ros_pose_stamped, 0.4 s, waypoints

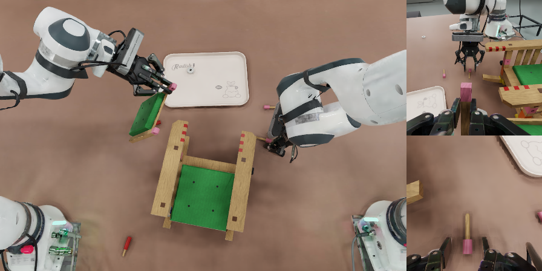R 277 -196 17, 14 41 -90, 94 -33 0, 43. L 359 121 237, -25 -80 -55, -95 30 -1, 14. Camera -82 7 1034, 35 2 -94, -1 -100 -2
right_pose: {position: {x: 0.2771, y: -0.1962, z: 0.0168}, orientation: {x: -0.797, y: -0.563, z: -0.180, w: 0.129}}
right_gripper: {position: 0.0432}
left_pose: {position: {x: 0.3591, y: 0.1211, z: 0.2373}, orientation: {x: 0.519, y: -0.710, z: 0.285, w: 0.381}}
left_gripper: {position: 0.0143}

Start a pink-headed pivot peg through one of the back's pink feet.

right_pose: {position: {x: 0.2768, y: -0.1970, z: 0.0161}, orientation: {x: -0.799, y: -0.560, z: -0.180, w: 0.128}}
right_gripper: {position: 0.0000}
left_pose: {position: {x: 0.3594, y: 0.1214, z: 0.2373}, orientation: {x: 0.518, y: -0.710, z: 0.282, w: 0.385}}
left_gripper: {position: 0.0001}
